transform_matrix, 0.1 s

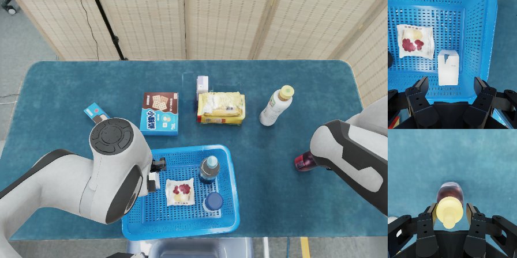R 464 -383 151, -1 -1 -100, -100 -7 1, 44. L 359 155 165, 2 3 -100, -20 98 3, 70. Camera 239 3 854, 36 3 -93, 9 -100 1
right matrix: 0.070 -0.997 -0.011 0.464 -0.997 -0.070 -0.013 -0.383 0.012 0.012 -1.000 0.151; gripper: 0.044
left matrix: -0.980 -0.199 0.016 0.359 -0.198 0.980 0.031 0.155 -0.021 0.027 -0.999 0.165; gripper: 0.070

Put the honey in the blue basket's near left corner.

right matrix: 0.070 -0.998 -0.003 0.468 -0.998 -0.070 0.000 -0.383 -0.001 0.003 -1.000 0.146; gripper: 0.004
left matrix: -0.982 -0.191 -0.006 0.357 -0.191 0.982 0.003 0.150 0.006 0.004 -1.000 0.162
